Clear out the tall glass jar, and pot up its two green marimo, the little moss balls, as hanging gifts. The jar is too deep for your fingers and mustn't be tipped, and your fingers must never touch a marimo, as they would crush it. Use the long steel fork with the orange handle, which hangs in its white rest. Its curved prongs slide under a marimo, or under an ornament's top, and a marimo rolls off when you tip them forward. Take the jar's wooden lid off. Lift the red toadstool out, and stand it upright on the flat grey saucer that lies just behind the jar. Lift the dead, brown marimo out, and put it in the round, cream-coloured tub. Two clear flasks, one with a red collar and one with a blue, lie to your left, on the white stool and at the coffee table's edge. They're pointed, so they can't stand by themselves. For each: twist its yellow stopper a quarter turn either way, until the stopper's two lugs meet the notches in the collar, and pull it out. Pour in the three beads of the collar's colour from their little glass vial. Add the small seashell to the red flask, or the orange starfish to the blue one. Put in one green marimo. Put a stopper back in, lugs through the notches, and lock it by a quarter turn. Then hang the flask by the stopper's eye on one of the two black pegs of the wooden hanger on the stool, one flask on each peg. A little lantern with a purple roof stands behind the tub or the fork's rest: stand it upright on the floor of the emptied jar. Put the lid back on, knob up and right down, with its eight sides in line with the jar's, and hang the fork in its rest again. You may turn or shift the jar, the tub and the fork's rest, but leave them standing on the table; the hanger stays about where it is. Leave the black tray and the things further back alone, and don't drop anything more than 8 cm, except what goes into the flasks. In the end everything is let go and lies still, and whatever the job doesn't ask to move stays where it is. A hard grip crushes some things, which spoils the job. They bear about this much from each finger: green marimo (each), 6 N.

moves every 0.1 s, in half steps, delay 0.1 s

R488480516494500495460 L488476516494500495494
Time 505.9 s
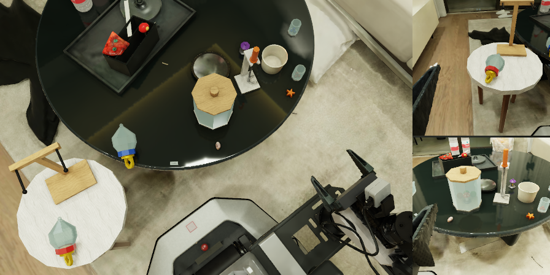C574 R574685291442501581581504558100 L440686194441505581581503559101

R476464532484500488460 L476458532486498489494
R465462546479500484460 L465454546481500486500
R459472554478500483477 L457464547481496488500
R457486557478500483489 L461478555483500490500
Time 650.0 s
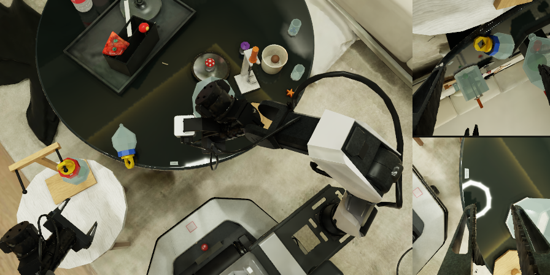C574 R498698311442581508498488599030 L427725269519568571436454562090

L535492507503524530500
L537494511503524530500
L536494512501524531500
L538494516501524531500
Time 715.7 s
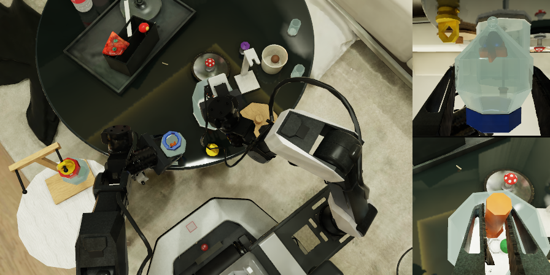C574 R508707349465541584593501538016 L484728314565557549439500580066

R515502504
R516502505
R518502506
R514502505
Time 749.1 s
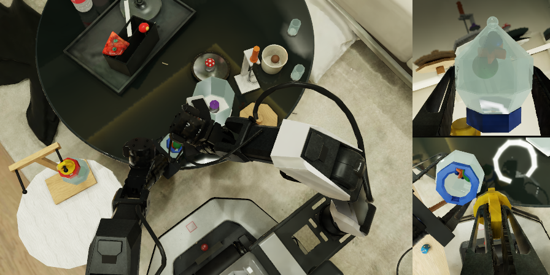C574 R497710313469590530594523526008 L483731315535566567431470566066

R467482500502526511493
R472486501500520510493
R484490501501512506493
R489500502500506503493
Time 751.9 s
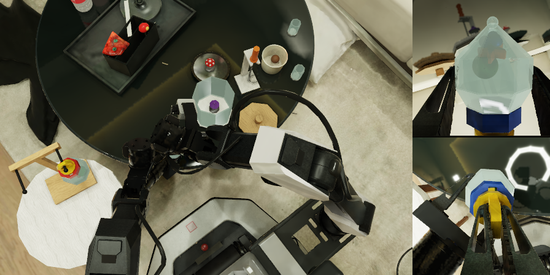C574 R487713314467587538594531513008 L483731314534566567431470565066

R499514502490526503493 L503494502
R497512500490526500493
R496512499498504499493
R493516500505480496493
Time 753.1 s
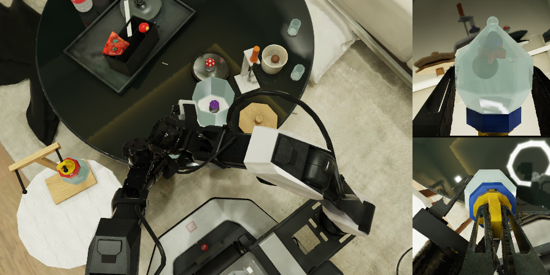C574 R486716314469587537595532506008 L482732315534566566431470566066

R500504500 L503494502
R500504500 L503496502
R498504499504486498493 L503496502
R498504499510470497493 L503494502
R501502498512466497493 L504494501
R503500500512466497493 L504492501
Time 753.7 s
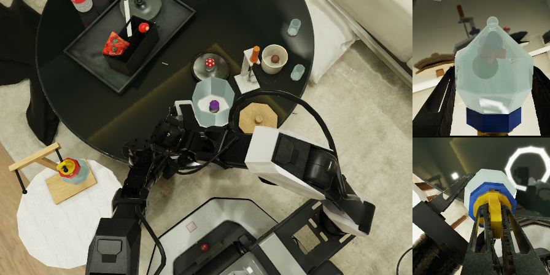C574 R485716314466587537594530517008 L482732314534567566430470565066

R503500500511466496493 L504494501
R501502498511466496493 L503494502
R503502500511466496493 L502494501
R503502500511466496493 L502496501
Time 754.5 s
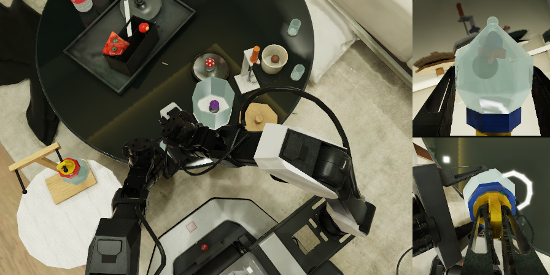C574 R485715313452582530572517568008 L483731315534566567431470566066

R504504501512466494493
R504504501512466494493
R504504501512466494493
R503504500509466494493
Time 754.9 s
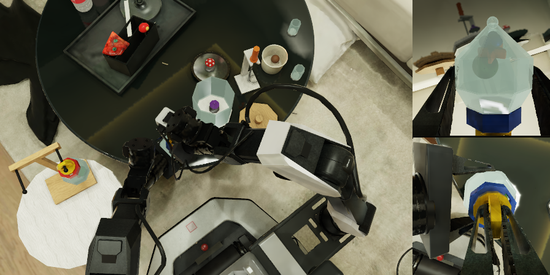C574 R485715313448582525555509583008 L483731315535566567431470566066

R504504501509466494493
R504504501512466494493
R506504502512466494493
R504504501512466494493
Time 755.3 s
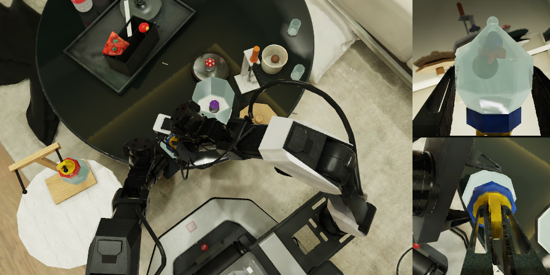C574 R485715312444581517528499596008 L483731315535566567431470566066

R504504501510466493493
R504504501510468493493
R503506502506476495493 L496502499
R503508502506482495493 L496504499
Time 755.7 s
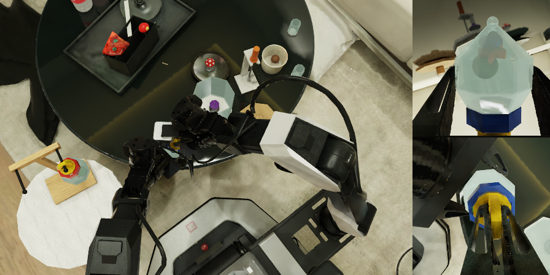C574 R485714312443582511506491599008 L483731315535566567431470566066

R503508502504490495523 L497504498
R503508502500498497523 L498504499
R506506502500502497518 L494510498
R506504505 L492512497
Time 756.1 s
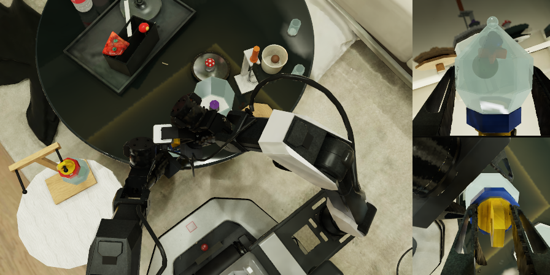C574 R484715312443582508497489599028 L484729315536565567431470566066

R508504503 L492512497
R508504503 L492512497
R506504502 L492512497
R506500502 L492510497
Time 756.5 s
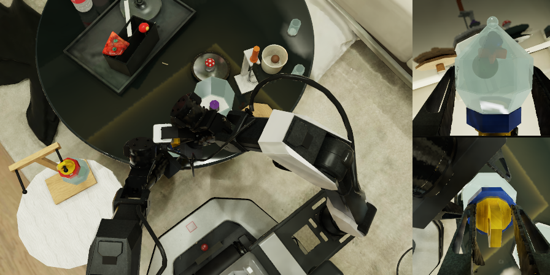C574 R485715312443582509498488599030 L484730315536565567431470566066

R506496499 L494508498
R526458495 L496508499
R547424491 L496506499
R559392492 L497504500
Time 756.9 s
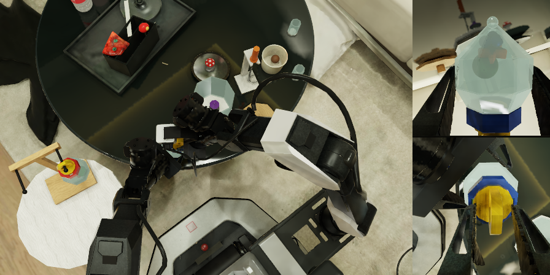C574 R489714312446584508498490599030 L484730315535565567431470566066

R559380492502500507500
R536420495502500507500
R508456499504498508500
R498486499
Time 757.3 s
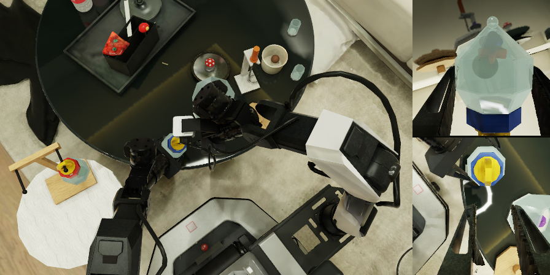C574 R498698310445583509499489599030 L484731315535566567431470566066

R498494499
R498494499
R498494499
R498494499
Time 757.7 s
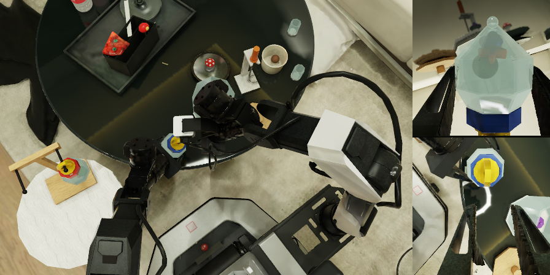C574 R498697310444583509498488599030 L484731315535566567431470566066

hold
R512508507502514504516 L486498475500498500490
R525518514504528505516 L475496451500496497490
R538526516504534505509 L464490435499494494490
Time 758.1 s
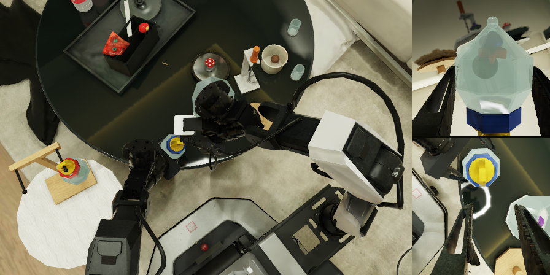C574 R499698311443581513504488599040 L482731312535565567431470565066

R538526516502534507500 L463488437499494494490
R538526516502534507500 L460484440499494494490
R539528515504534505500 L457486440500494493490
R538528516505534506500 L453486442500492493490
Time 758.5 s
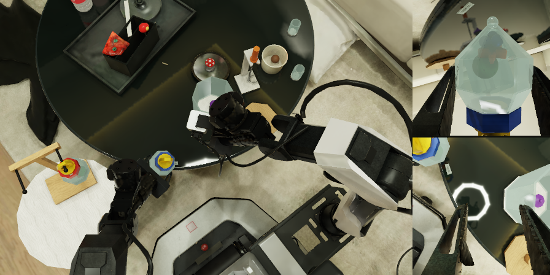C574 R505703315444578528528487595045 L475729301535565568428473563066

R538528516505534506500 L452488444499492494490
R538528513504534505500 L454488445499492494490
R538528513502532507500 L453486447500492493490
R536528515502532507500 L449486449499492492490
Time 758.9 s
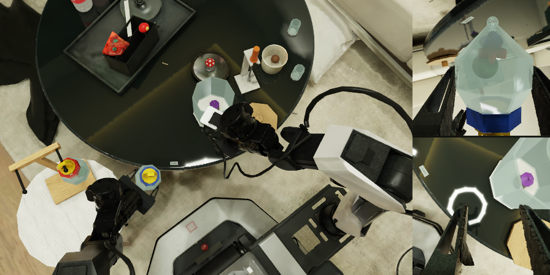C574 R512708319449575543551486585045 L466727290534564569423476560066

R536528515504534505500 L445486451499490492490
R536530515504534505500 L442486454500490493490
R538532513504532505500 L444486455500492493490
R538534513502532504500 L443486457500492493490
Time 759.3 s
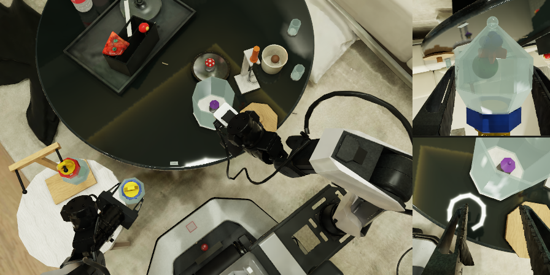C574 R519712323457570557571487569045 L456725281534562570419481555066

R538534513502534504500 L439486459500490493490
R535532514504534505500 L437488460499490492490
R536534512502532504500 L438488463499490492490
R536534512502532504500 L436488469499490492490
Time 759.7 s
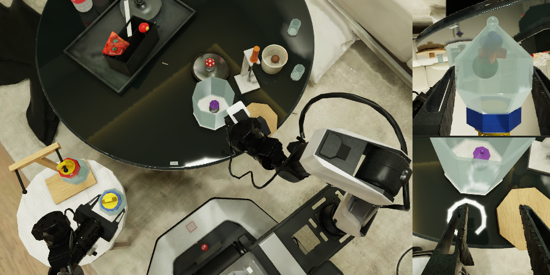C574 R525717326467567567585489552045 L446723275533561572415485551066

R536534515502532504500 L433488472499490492490
R536534515502534504500 L430486477499488492490
R536534515502534504500 L429484481499488492490
R536534515502534504500 L430484487499490492490
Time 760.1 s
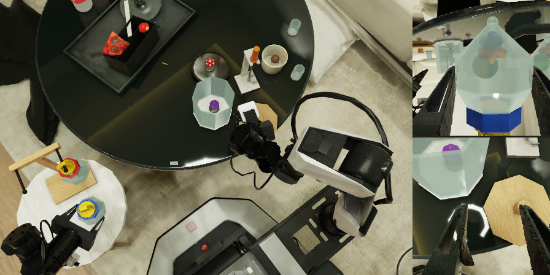C574 R532722329480564574595493531045 L433721269531560574411491545066

R539532515502534504500 L428484493502490491490
R526522509502520501500 L454492498501494496490
R521520508502516501500 L460496500499494494490
R523518510502520504500 L465496503498496493490
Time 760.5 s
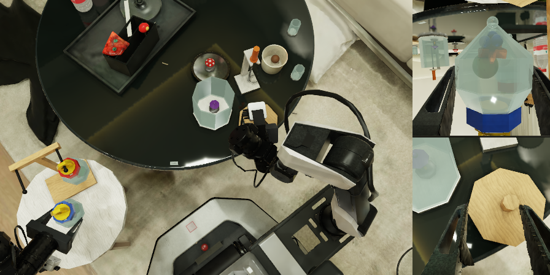C574 R538727332494562578599497510045 L420718268529558576408495539066

R526522509500522503500 L458494503499494494490
R516514505500514500500 L473496502
R512510504500510500500 L482498504500498497490
R510508507502510501500 L485498506499498494490
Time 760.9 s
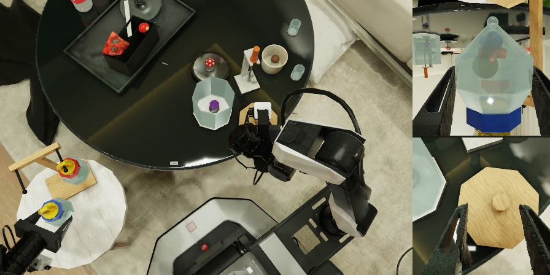C574 R542730334501562578600499500045 L413717268528558576407497536066

R512510507502512501500 L481498508
R511510506502510501500 L484498508
R508508506502508501500 L488500506
R508506506502508501500 L489500504500498497490
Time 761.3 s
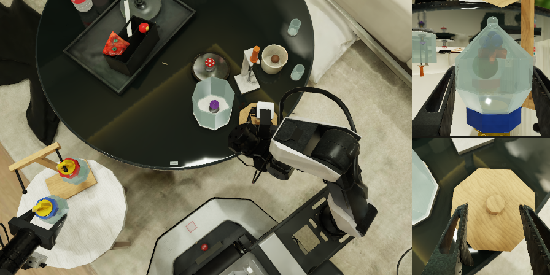C574 R544731335506561579600500493045 L410717270528558576406499535066

R508506506502510501500 L488498506
R506506505502508501500 L489498504500498497490
R503504502 L495500504
hold
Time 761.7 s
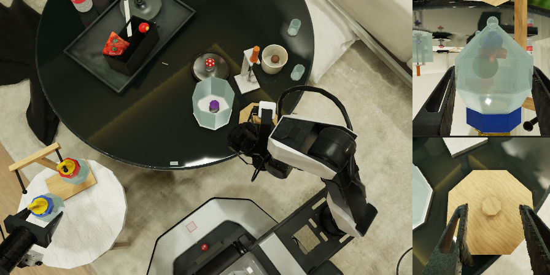C574 R545732336509561579599501488045 L408716271528558577406499535066

L503502500
hold
hold
R501522506 L491502506500498497490
R503546510 L480504513500496497490
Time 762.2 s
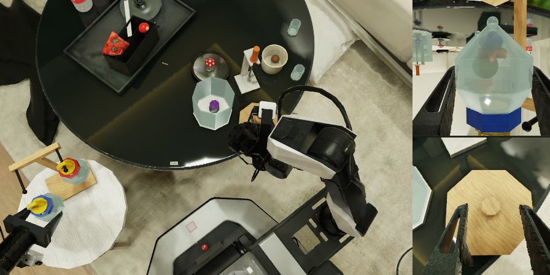C574 R545733336509560579599501487045 L407716271528558577406500534066

R509558514 L472502517500494500490
R512556514 L472502517
R509538514 L478500519500496500490
R506526512 L483502520
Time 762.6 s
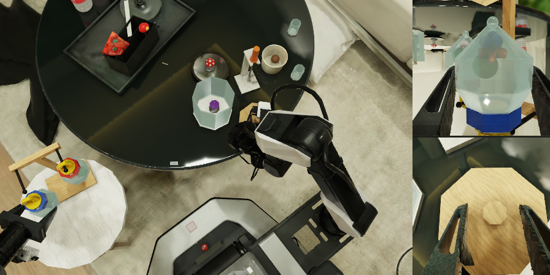C574 R546741339510560579599501487045 L403717274526557578405501531066

R503514510 L487502520500496500490
R501508506 L489500522
R500504503499500502465 L490498523
R499502502499500502465 L492498524502500501490
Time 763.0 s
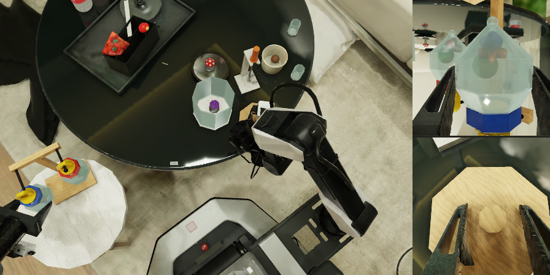C574 R546744341510561579599501487039 L399717278524557578404501529066

R499500502500500500477 L492502524
R499500502500500500489 L492502524500498500490
R497468500500500500488 L498500516
R498438499500500500488 L504500508
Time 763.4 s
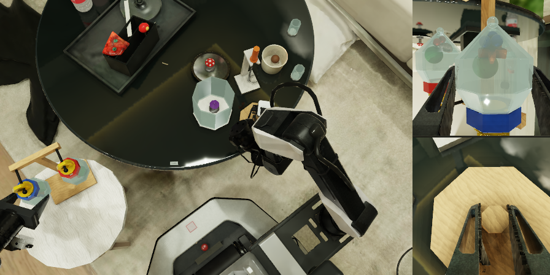C574 R547744341510561578599500487022 L397717281523557579404501527066

R496416502 L505498504
R492408507505500506490 L503498502
R494408505504500505490 L503500502
R494410505505500504490 L503500502
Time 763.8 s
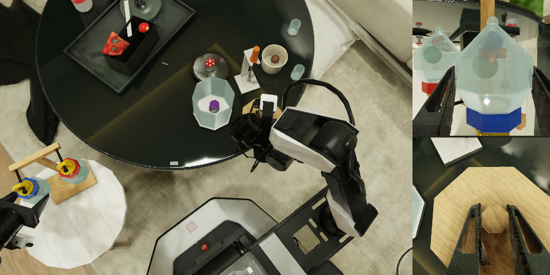C574 R547733340511562578599499487022 L397717282523557579404501527066

R488410503504494505490 L503500502
R484412501504488505490
R484420501504488505490
R475430504505478504490
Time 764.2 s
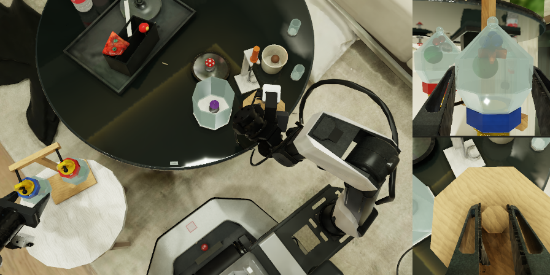C574 R546717340507562578600499491022 L398717282523557579404501527066

R463440502503468502490
R454450511504464505490
R449458521504464505490
R446470532504466505490
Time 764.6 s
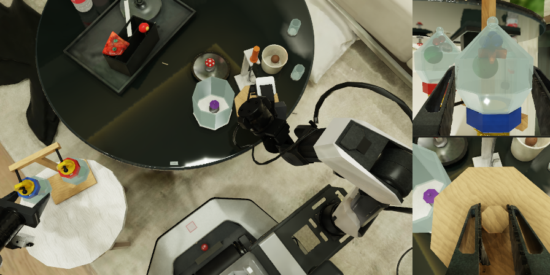C574 R538708341489562578599499515022 L398717282523557579404501527066

R444478538502468504490
R467488527502484501490
R472498527502488501490
R468502526500486500490
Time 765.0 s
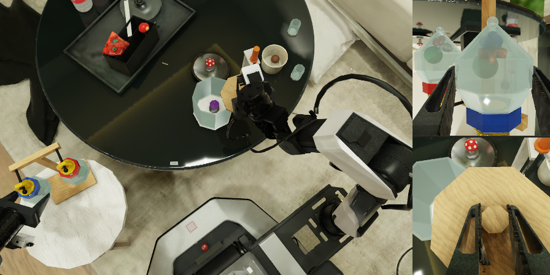C574 R529704346474561574594500533022 L398717282523557579404501527066

R464500531502486501490
R478500519502492501490
R484502515502494501490
R484500515502492501490
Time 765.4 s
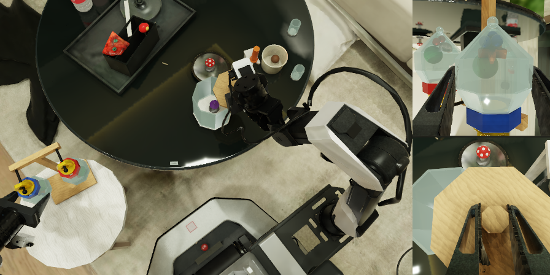C574 R524705350468562572592500540022 L398717282523557579404501527066

R482500517502492501490
R485500514500494500490
R485500514500494500490
R486500512
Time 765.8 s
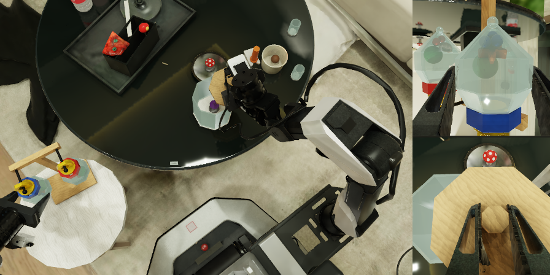C574 R521706352465562570590500545022 L398717282523557579404501527066

R488498513502496501490
R488500509502494501490
R492498507
R496496505
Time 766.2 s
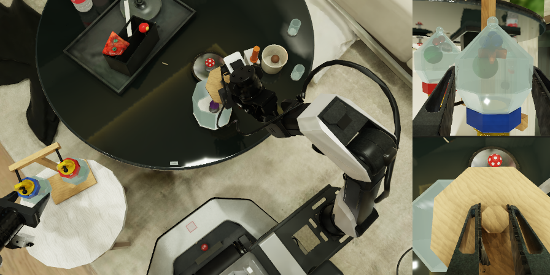C574 R519707354463562569588500547022 L398717282523557579404501527066

R498494503
R499496502
R499496502
R499496502
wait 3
R481502488 L500504500
R464504478 L500508500
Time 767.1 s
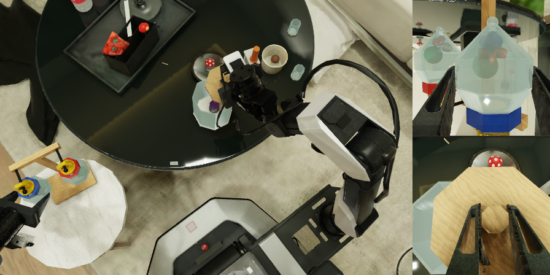C574 R519706354462561570588500547022 L397717282523557579404501527066

R450510470 L501514498
R449514469498500499490 L502518497
R465518476 L502514497498500499514
R478520486 L501508498498500499513
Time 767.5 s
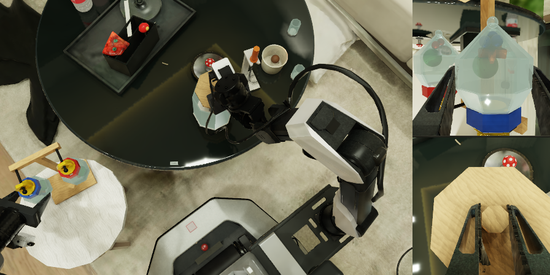C574 R512707350463560570588501547022 L397718282523557579404500527066

R494518495 L501506498498500499510
R500518497 L502506497
R501518498 L504516495
R502520497 L502522494
